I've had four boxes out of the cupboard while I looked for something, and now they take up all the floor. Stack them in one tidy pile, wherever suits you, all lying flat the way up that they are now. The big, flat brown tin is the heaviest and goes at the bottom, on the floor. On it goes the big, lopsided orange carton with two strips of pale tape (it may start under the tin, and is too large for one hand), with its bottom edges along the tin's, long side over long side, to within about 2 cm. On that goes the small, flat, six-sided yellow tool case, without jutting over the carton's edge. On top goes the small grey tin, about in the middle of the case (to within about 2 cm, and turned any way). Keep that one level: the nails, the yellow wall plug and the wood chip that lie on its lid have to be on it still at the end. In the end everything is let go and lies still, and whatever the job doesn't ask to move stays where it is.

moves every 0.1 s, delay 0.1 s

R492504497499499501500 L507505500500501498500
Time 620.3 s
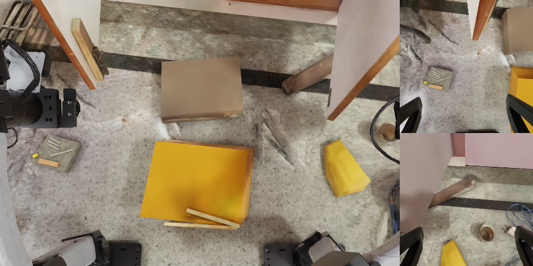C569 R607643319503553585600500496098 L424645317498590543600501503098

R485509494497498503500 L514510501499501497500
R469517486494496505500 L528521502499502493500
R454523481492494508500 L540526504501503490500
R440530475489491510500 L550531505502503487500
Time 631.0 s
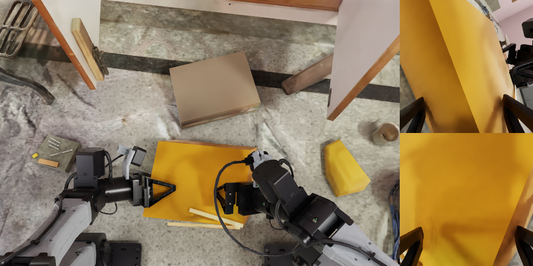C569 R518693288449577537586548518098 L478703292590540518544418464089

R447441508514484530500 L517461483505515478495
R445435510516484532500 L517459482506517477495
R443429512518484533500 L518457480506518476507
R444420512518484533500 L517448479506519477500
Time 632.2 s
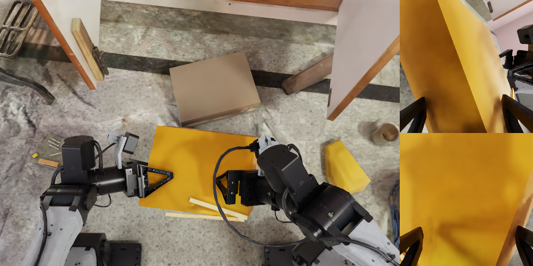C569 R519675291450577540586548516099 L478683295590536522542417464087

R453430529513471528500 L524444497506520483500
R454443532512468527500 L526453504508519484500
R453449531512466527500 L526454512512517486500
R450448530512465529500 L526451520517515487500
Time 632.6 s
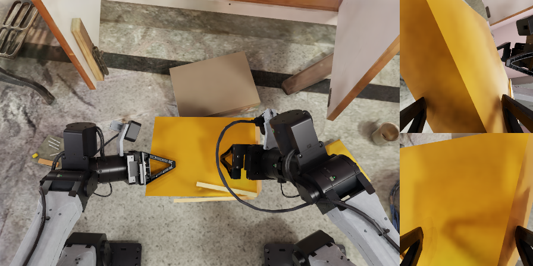C569 R521672303450579536587548515099 L480680300591537518541413471087

R449446528513465530500 L527448525521514488500
R448445528512466531500 L528447529524513488500
R447447527511466531500 L529447530525512488500
R446449525509467532500 L530446531526512489500
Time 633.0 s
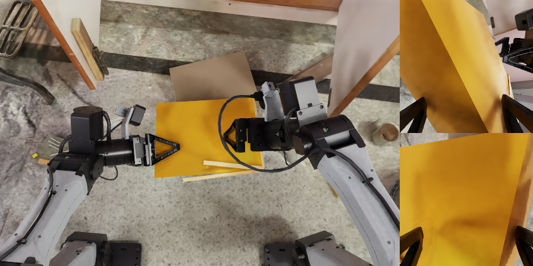C569 R523672317448580530586547521099 L482680310590538520542413474087

R445450522507468533500 L531445532526511490500
R444451520505468533500 L532442534527511490500
R443452518503469533500 L534441535528510490500
R442454516502469533500 L535441536529510490500
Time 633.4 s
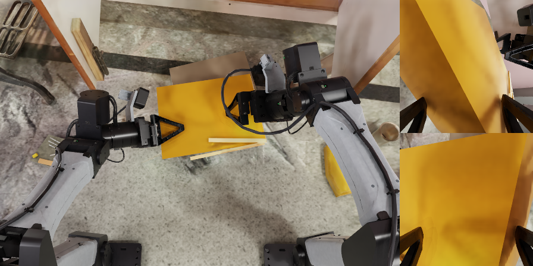C569 R524671332445579527583547529099 L484680321589539525544414475087

R441456513500470533500 L536439536530510490500
R444460515500472531500 L534440541529507491500
R448464516499474529500 L531440546529504493507
R452473512498476526500 L528446546529502494500
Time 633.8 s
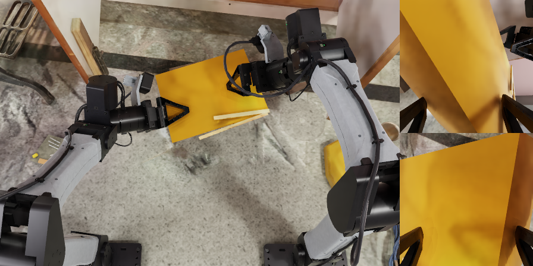C569 R525669349442577526579547538099 L487681332587540529547414479087

R457483507496479523500 L524451546530500495500
R461493493494482520500 L519459538529500495500
R466500485493485518500 L515465533528500496500
R468501480494488517500 L513465528528501496500
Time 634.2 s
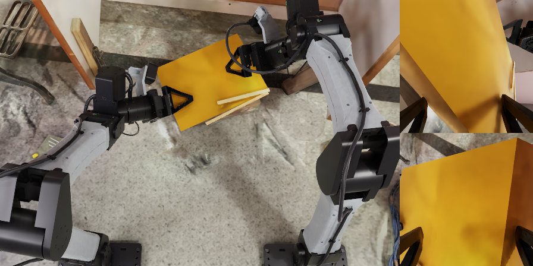C569 R524670360438575524575548546099 L488685340584542533550415482086

R471504481495490515500 L513466525528502496507
R474509483495491513500 L510476521524501496500
R476508486497492511500 L508485518520501497500
R486511489496495505500 L501492517514497500507
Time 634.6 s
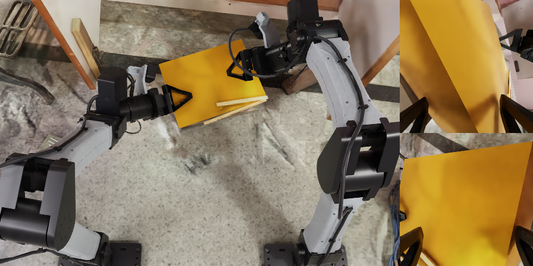C569 R525674360436574523574549546099 L487688344582542538552417480083

R496515492495498500500 L495501517507494504500
R500515492494498499500 L491499515506493504516
R505515493494498498500 L488498515506493505516
R508513494495498498500 L486495511506494504510
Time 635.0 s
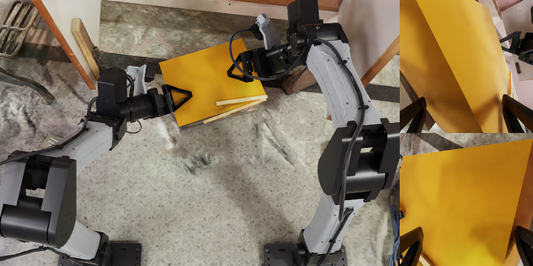C569 R525675360437574524574549547098 L487689345582541541552418479093

R510511496495498499500 L485493507506495504500
R510504495496499500500 L484491493505495503500
R510496495497499500500 L486488480505496503500
R505494496 L490488483506497503500
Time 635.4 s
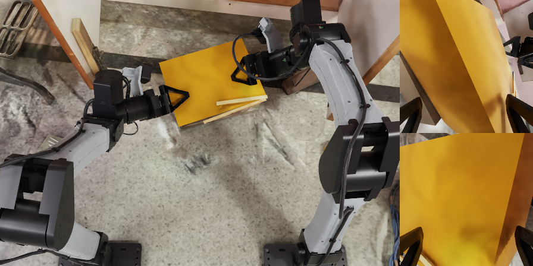C569 R528677358438576521575549545098 L484689345580542542554418480098

R501494498 L493489496506497503500
R499496499 L494494505505497503500
R499497500 L495497506504497502500
R499496500 L495497507504497502500
